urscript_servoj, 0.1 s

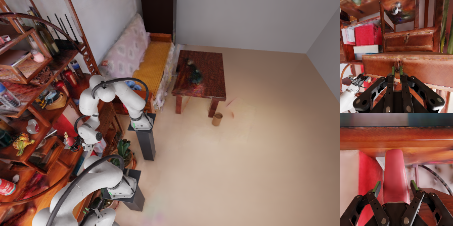R joints 63 22 -15 -135 -120 137 -18, 478 45 230, 88 3 -48, -3 100 0, 91. L joints 71 60 15 -138 -84 93 21, 205 494 49, 93 -30 -24, 31 95 1, 17. Camera -463 607 1499, 9 -62 -78, -99 -15 0
servoj([1.0921, 0.3906, -0.2617, -2.3541, -2.0927, 2.3908, -0.3088]) # right
rq_move(0) # right
servoj([1.2477, 1.0483, 0.2697, -2.4082, -1.4585, 1.6160, 0.3640]) # left
rq_move(206) # left

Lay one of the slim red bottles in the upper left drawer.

servoj([1.0920, 0.3818, -0.2592, -2.3626, -2.0923, 2.3882, -0.3110]) # right
servoj([1.2677, 1.0614, 0.3059, -2.4012, -1.4104, 1.5995, 0.3764]) # left
rq_move(255) # left
